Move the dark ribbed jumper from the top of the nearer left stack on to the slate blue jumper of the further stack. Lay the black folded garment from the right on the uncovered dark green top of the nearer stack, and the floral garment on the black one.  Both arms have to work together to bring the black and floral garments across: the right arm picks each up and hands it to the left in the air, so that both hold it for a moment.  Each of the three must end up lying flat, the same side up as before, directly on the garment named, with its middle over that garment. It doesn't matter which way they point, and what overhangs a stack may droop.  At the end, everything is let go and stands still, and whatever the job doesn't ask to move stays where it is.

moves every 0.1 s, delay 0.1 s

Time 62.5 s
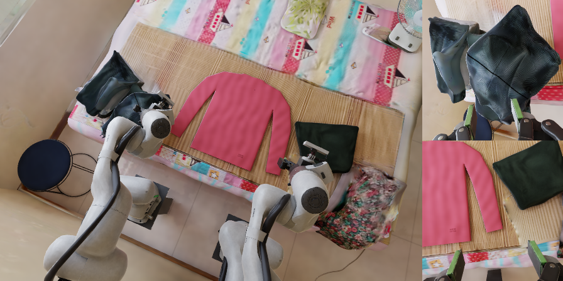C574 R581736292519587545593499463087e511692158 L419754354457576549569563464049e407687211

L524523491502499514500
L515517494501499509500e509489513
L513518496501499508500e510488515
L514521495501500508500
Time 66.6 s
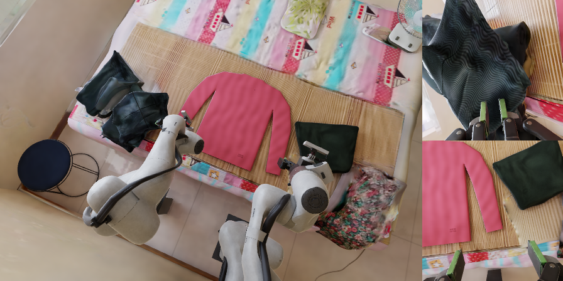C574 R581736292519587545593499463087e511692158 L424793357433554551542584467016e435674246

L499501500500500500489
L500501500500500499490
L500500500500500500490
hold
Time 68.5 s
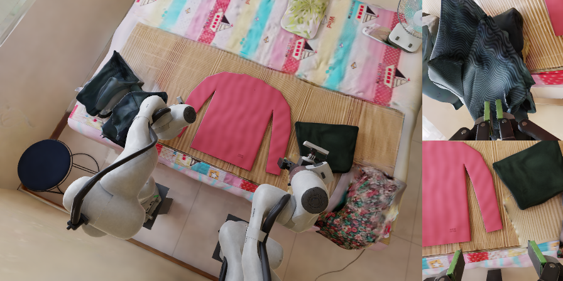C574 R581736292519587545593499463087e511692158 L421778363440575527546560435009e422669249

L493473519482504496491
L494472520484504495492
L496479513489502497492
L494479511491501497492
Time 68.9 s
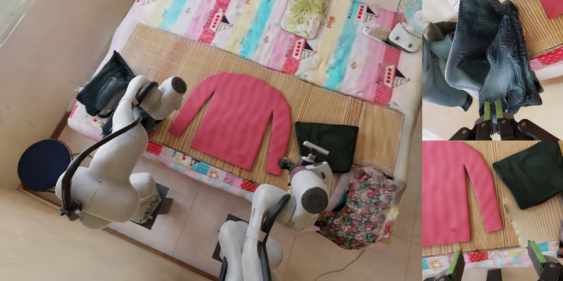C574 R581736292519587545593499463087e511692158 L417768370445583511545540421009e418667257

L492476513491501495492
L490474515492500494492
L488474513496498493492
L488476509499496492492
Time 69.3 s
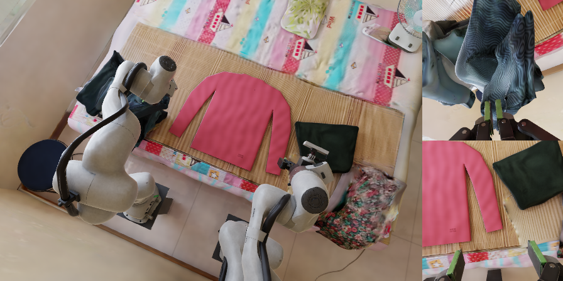C574 R581736292519587545593499463087e511692158 L413759375450587502547529417009e416666262

L485474508500496491492
L483474507500494491492
L484475507502493490492
L484475507502493490492
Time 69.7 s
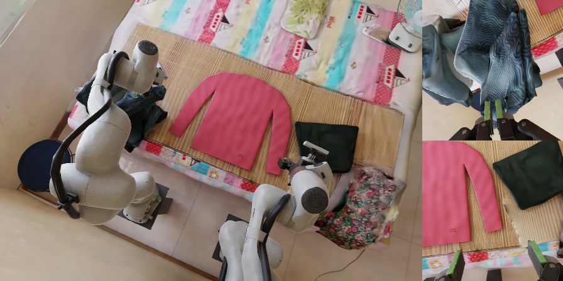C574 R581736292519587545593499463087e511692158 L407749379463593499558522421009e414666262

L483474506502493490492
L485474507502493490492
L484474508502494490492
L483474507502494490492
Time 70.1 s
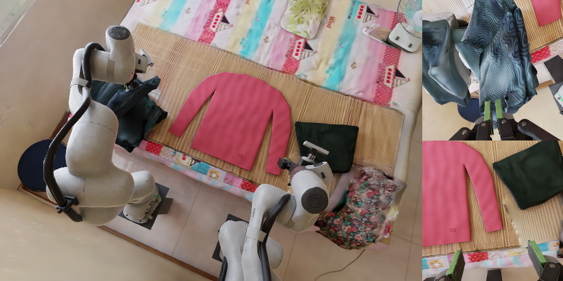C574 R581736292519587545593499463087e511692158 L399738382477597499569516429008e413666262

L484474508503493490492
L484475508503493490492
L481476507502494491492
L480478510502494491492
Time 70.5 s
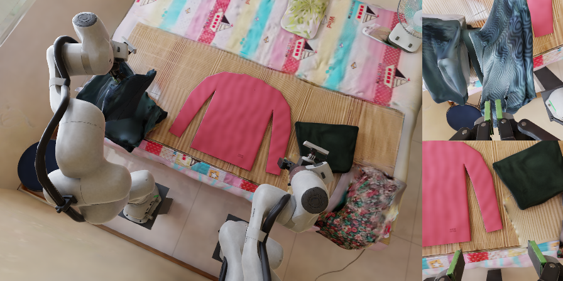C574 R581736292519587545593499463087e511692158 L392728384490600502577509437008e411665264

L480479510502495492492
L477484510501496494492
L474487511501497495492
L473489511501498496492
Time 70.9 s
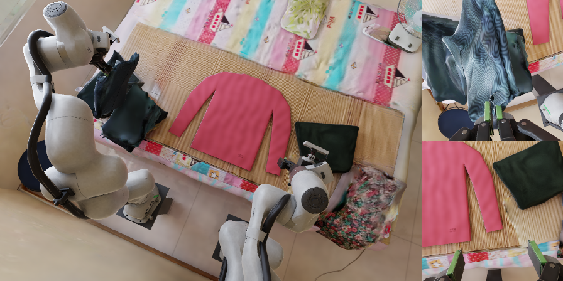C574 R581736292519587545593499463087e511692158 L384722387499600503582503443008e408665268

L472492511500499497492
L472495512
L467497514
L478497508
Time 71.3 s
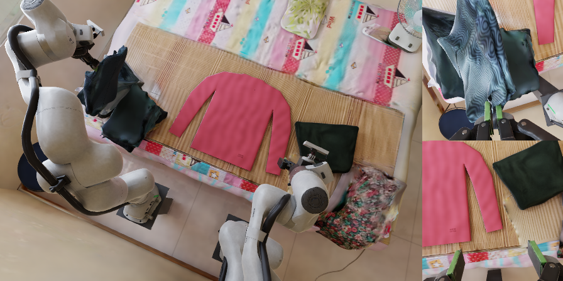C574 R581736292519587545593499463087e511692158 L370719393503600504583500445008e403666276

L480496508
L475496510
L463498514
L476500509
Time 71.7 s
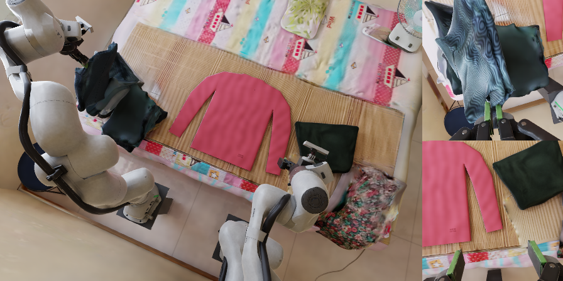C574 R581736292519587545593499463087e511692158 L362718395503600504583500445008e400666281

L480497509
L475495509
L463497513
L476500510
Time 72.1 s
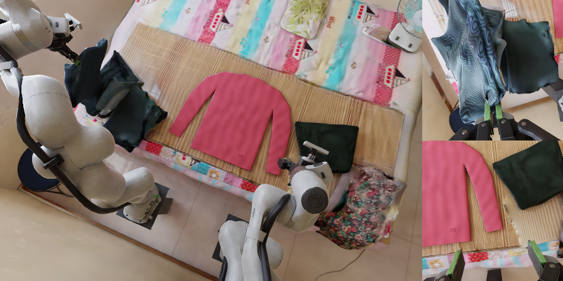C574 R581736292519587545593499463087e511692158 L349718400503600504583500445008e395669289

L480497510
L475495510
L463497512
L476500509
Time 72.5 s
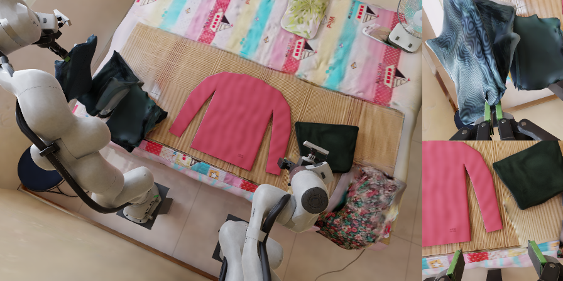C574 R581736292519587545593499463087e511691158 L338718404503600504583500445008e390672296

R505511509497500497493 L482498510
R510522518494500493493 L479497510
R514529526492500491495 L467500512e485520529
R510517517496501495500 L478502509e491515522
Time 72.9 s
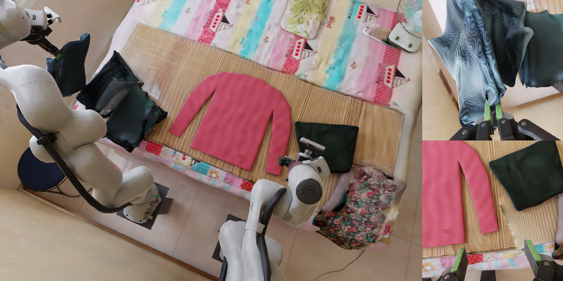C574 R582740294522588541593493464080e512688161 L330718407503600504583500445008e384676303

R509513514496501495494 L489502509
R510518516494500493493 L489504508
R513529524492500492495 L480510509
R511518518496500495500 L488507508
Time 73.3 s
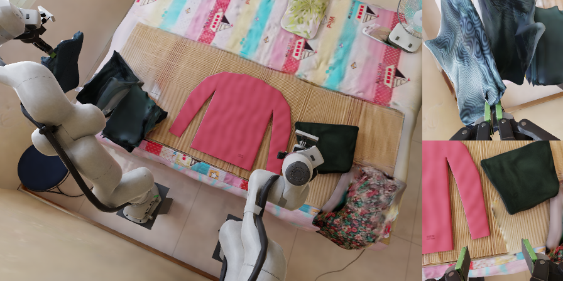C574 R587750303532589533591480465074e513678174 L320721411503600504583499445008e380682310

R510513514496500494493 L501504507500499503492
R509517515494500492493 L507503505500498506492
R512529524493501492495 L508510506499498507492
R511519519496500495500 L504509504500499504492
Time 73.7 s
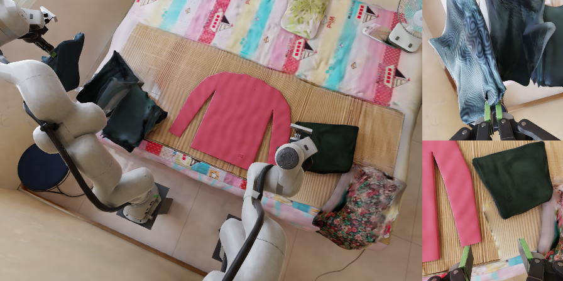C574 R590756308539588527590470467066e515672186 L320723413500600503584502446008e380683312

R511514515496500495494 L508506502500499507492
R509516516494500493494 L516504502499498511492
R511528524492501492495 L526507504498498513492
R510519519496500495500 L516505503499498508492
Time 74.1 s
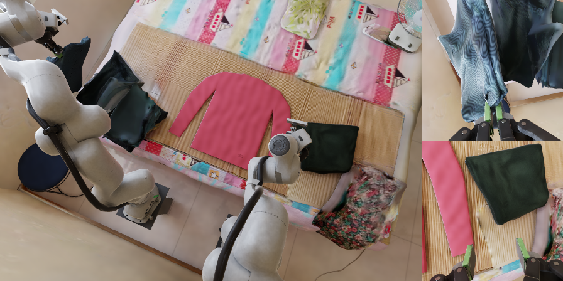C574 R594765315546586520587460470060e518668202 L324727415490599502584510447008e386679309

R511514516496500494493 L509507501500498508492
R510517516495500492493 L513508501500497510492
R511528525493501492493 L526511504500497513492
R510520519496500496500 L517507503500498508492
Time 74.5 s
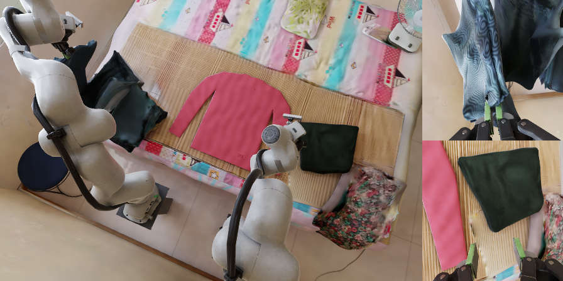C574 R598775324555583512582449474053e526666218 L333731416474597499584522450008e392676305

R511514516496500494493 L510508501501497508492
R509517516494500492493 L514512501501496509492
R511529524493500492500 L528517503501497512492
R511520519496500496500 L519510502501498508492
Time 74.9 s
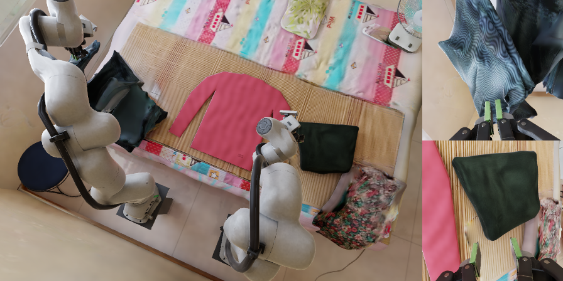C574 R602783330562578505577440479045e537667230 L340736417462593498583533454008e396674303

R510515516497500495500 L511510500502497508492
R507517516495500493500 L514515500502496509492
R509529523494500493500 L527523503502496511492
R510522518496500497500 L519513502502497507492
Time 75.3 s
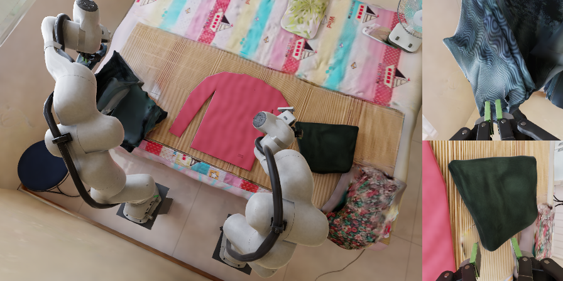C574 R606791337569573500572432484045e549672242 L348742418451587498580544459008e400673301

R510516515497500496500 L510511500502497507492
R508517516496500494500 L512516500503496508492
R508531522495500494500 L523526502504496510492
R509523517497500497500 L517517503503498507493
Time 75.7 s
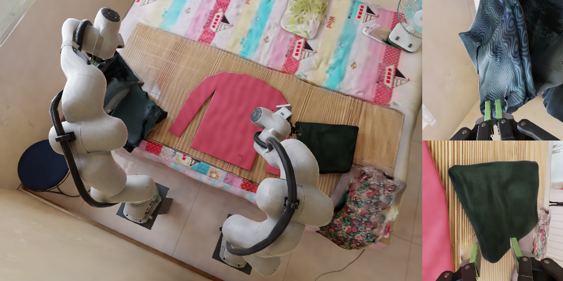C574 R609800344573568496567427488045e558679253 L355749418442581498577554464008e402673302

R510516515497500496500 L509514501503498506493
R509518516496500495500 L510518500505496507493
R509532521495500494500 L519528499505496510493
R508524516497500497500 L514519501503498507493
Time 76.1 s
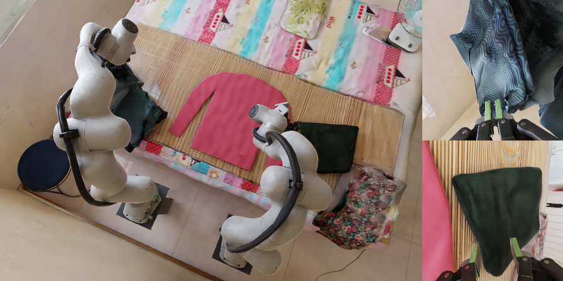C574 R613809350577563492563423492045e563688263 L361758418434575499572563471008e405674304

R504504506 L510516501504498506493
R500493500 L510521500506497506493
R499499498 L515528499506498507493
R499504499 L514530499506498507493
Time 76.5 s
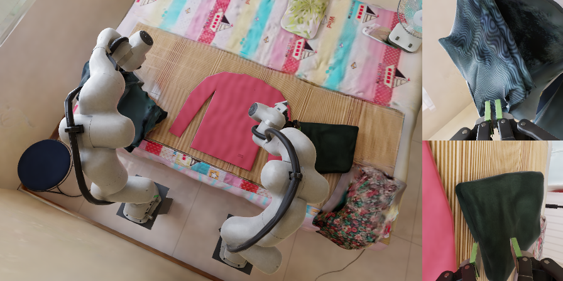C574 R614812353578561491561421493045e564693268 L365765418428569500568570477008e407675306

R500502501 L508523500506498506493
L507523499505498505493
L505515500503499503493
L503510500503499503493
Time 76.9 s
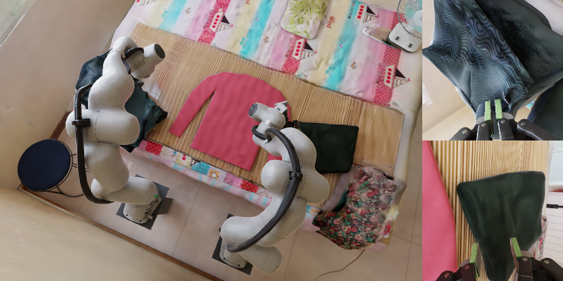C574 R614812353578562491561421493045e564694268 L370776418422563503562577485008e410678311

L503509499504499503493
L504513498503500503493
L504512499502500502493
L501508500
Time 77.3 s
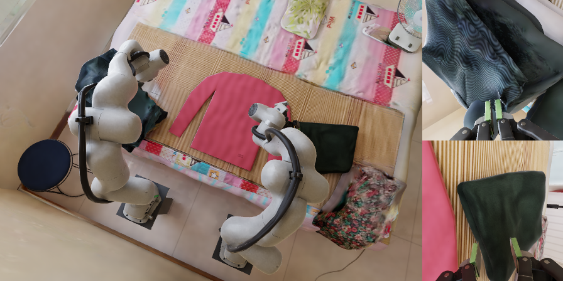C574 R614813353578562491561421494045e564694268 L372781417420559505559580489008e411679313

L500508500502499501493
L501509500
L501509500502500502493
L501508500
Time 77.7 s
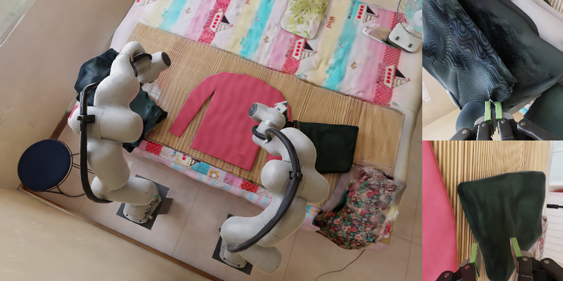C574 R614813353578562491561421494045e564694268 L373784417419558505558581491008e411680314

L500505500
L499502500
hold
hold
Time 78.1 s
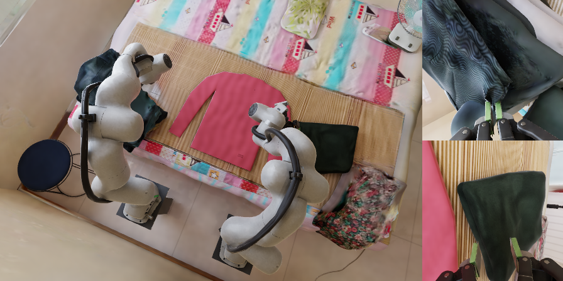C574 R614813353578562491561421494045e564694268 L373785417418557506557582492007e412681314

hold
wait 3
L500501500500500500528
L500500500500500500528
L500500500500500500527
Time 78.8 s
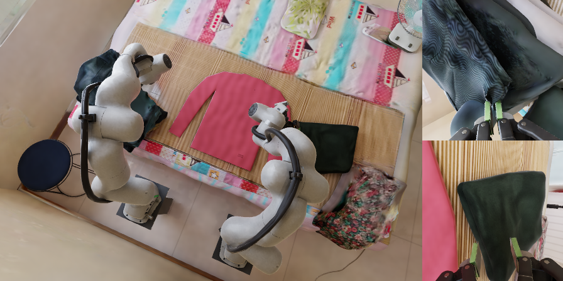C574 R614813353578562491561421494045e564694268 L373785417418557506557582492013e412681314

L501500501500500500517
L501499501500500500508
hold
hold
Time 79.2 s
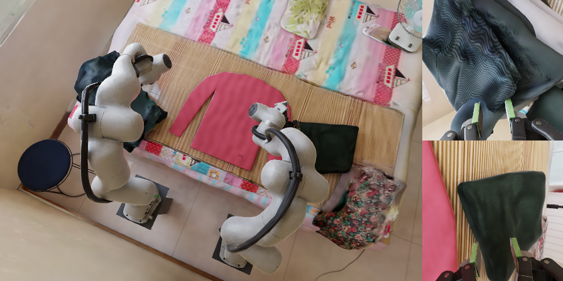C574 R614813353578562491561421494045e564694268 L373785417418557506557582492036e412681314

hold
hold
hold
hold
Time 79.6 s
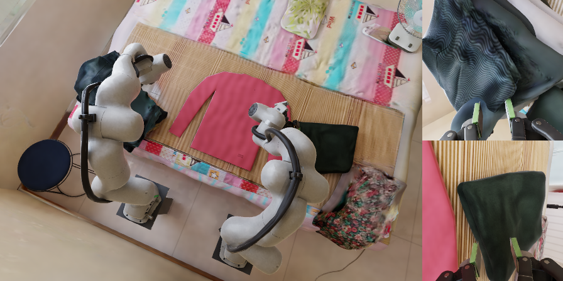C574 R614813353578562491561421494045e564694268 L373785417418557506557582492036e412681314

hold
L500501500500500500510
L500501500500500500510
L500500500500500500507
hold
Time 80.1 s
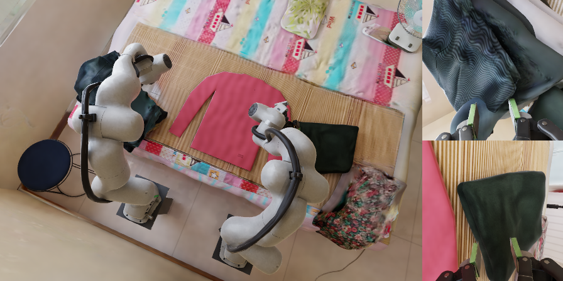C574 R614813353578562491561421494045e564694268 L373785417418557506557582492046e412681314

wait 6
R510511499 L508491499500500500505
R520522499 L517483498500500500505
R520524500 L517482498
R517519502 L514485499500500501505
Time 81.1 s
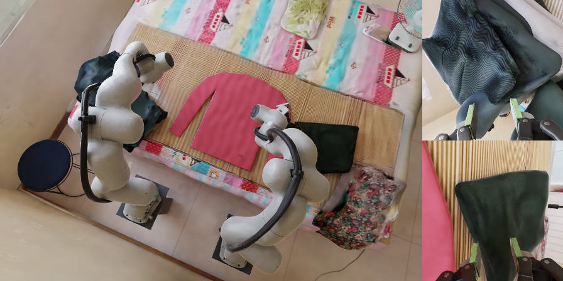C574 R619818352578562491561421494045e566697270 L377781417418557506557582492051e413680313

R514512501501500499500 L511488500500500500505
R515515500 L513486500
R510513500 L510489499
R506506502 L506493499500499500505
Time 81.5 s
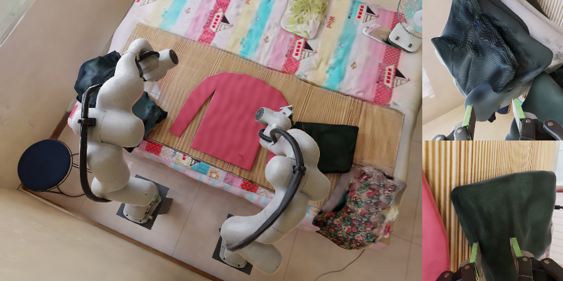C574 R625824352579561491561421493045e569701272 L382776417418557506557582492056e414678310

R505503501 L506495500500499500505
R506505500 L508492501
R505506500 L507493500
R504504500 L505494500
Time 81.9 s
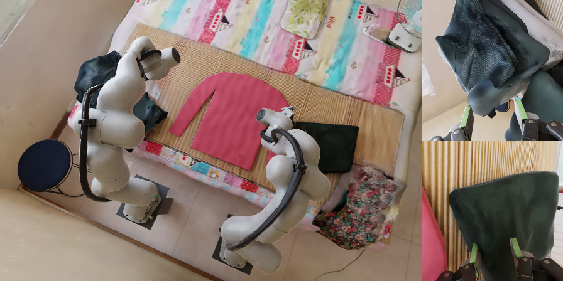C574 R627826352579561491561421493045e570703272 L385773416418557506557582493061e414678310

R504504500 L504495500
R505504500 L506495500
R505504500 L505495500
R504504500501500501460 L503497500
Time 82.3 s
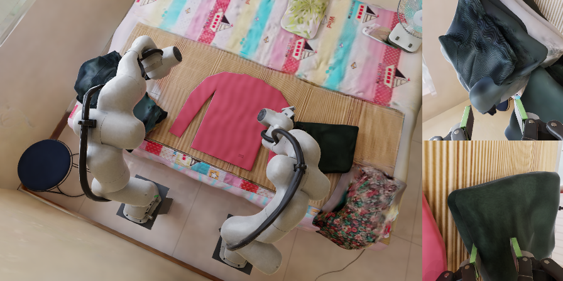C574 R628827352579561491560421493045e571704273 L387771416418557506557582493061e415677309

R502503499501500501460
R501503499500500501460
R501503498500500501468
R501503498500500500478
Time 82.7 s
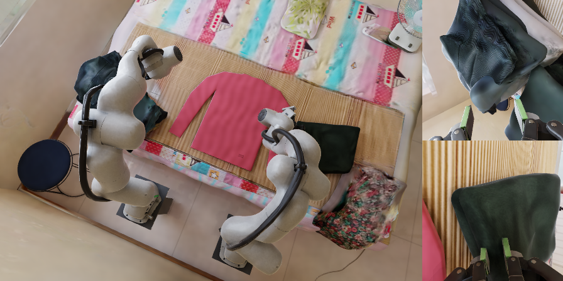C574 R629827353579561492561421493018e571704273 L388770416418557506557582493061e415677309

R501503498500500500488
R501502499500500500490
R501501499500501500490
R500500499500501500490
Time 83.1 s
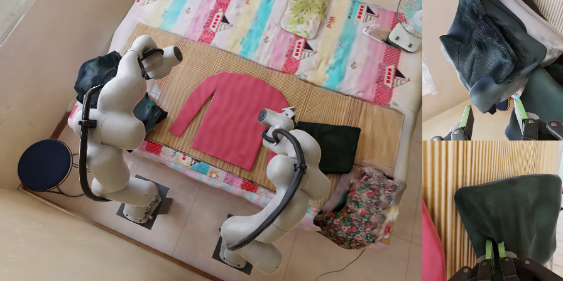C574 R629828352579561492561421493010e571704273 L388770416418557506557582493061e415677309

hold
hold
hold
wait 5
R500490501501499508491 L512486495498507496500
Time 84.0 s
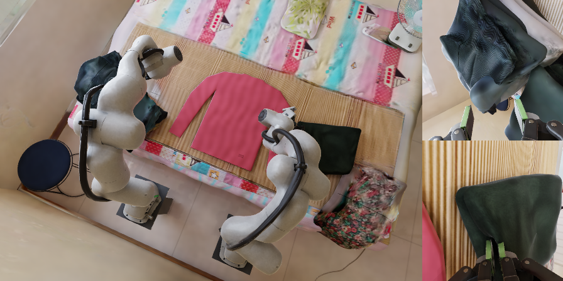C574 R629828352579561491561421493010e571703272 L388770416418557506557582493061e415677307

R501480501502499516491 L524472489497513491500
R503471500503499520491 L530461482498516488507
R502473498502499519491 L527464481497515489507
R498479498501499519491 L527473485496515490510
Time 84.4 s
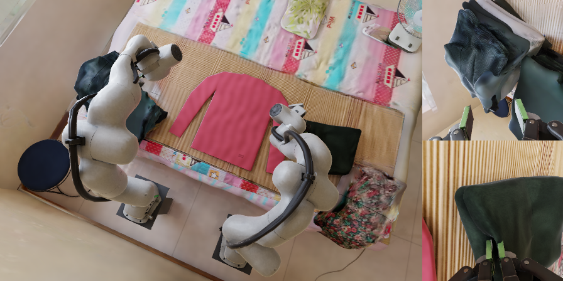C574 R630820353567574493574433491009e574697265 L396760413426566516563575481062e413671296

R499476500502499519491 L528472486496515490500
R503473500503499519491 L527468484497515489508
R502474500502499519492 L527467483497515489500
R502475500502499519492 L528469484497515489507
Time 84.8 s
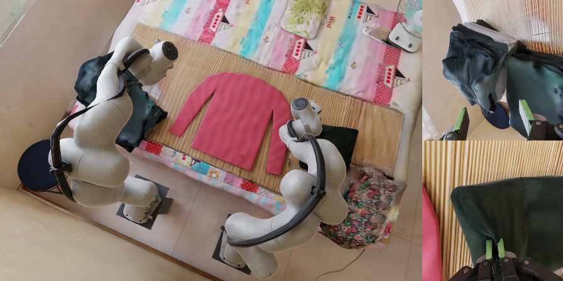C574 R630810352541591496591459489009e578692255 L410745407444578528568562461074e409666278

R503472500502499518492 L529470485496515489500
R504469500502499518492 L528471485496515489507
R504467500501499519492 L528472485496515490500
R504463501502498519492 L529476484497515490508
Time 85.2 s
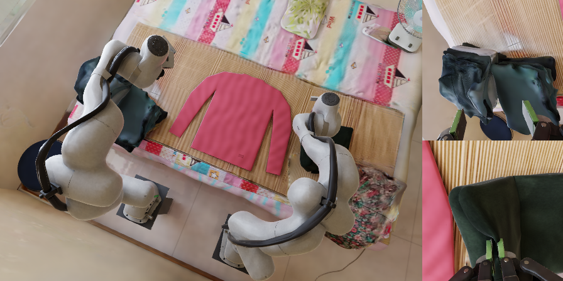C574 R631799352515599499598485488009e582691249 L422732401465587534566549443082e405665265

R505461501502498518492 L528479484497515489500
R501460500503498515492 L525483485497514490500
R496462500504497513492 L523487487497513491500
R495471501504497509492 L518492491498510494500
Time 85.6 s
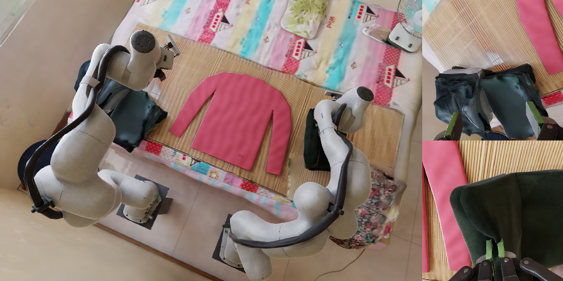C574 R632784352490599502599510490009e586692245 L434723395486592536558537428088e401666259

R494472499504497507492 L516493491498509494500
R489468500506496506492 L517493490498509494500
R487463499507496506492 L519493489497510493500
R487464496506496505492 L518495489497510493500
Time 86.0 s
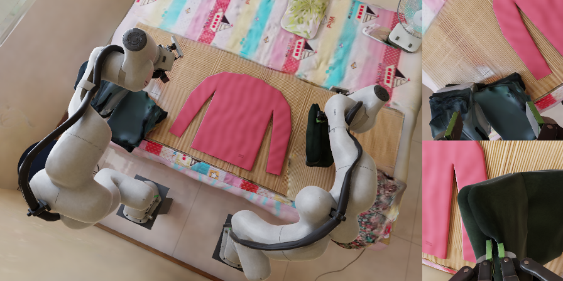C574 R628772352478597509597522496009e586690242 L442720391499594534550530419088e399666257

R485467497506495506492 L518497489498510493500
R485467499507495505492 L518498489498510493500
R492478498504498503492 L511499493499506496500
R490479497504497503492 L511500493499506496500
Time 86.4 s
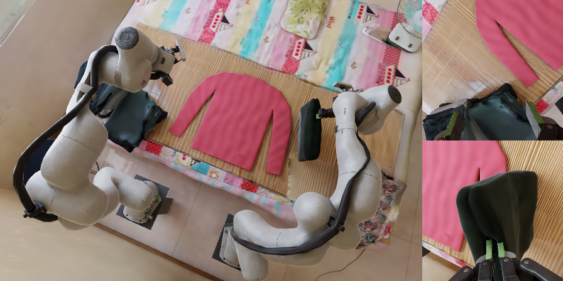C574 R622760352470594515595530504009e583686238 L449719387512595530542523412088e397666256

R483476499505494504492 L517499490498509494500
R483470498506493504492 L520499488498510492500e489501502
R480472495504492503492 L518499489498510493500e489501503
R475477498505491504492 L521499488498511492500
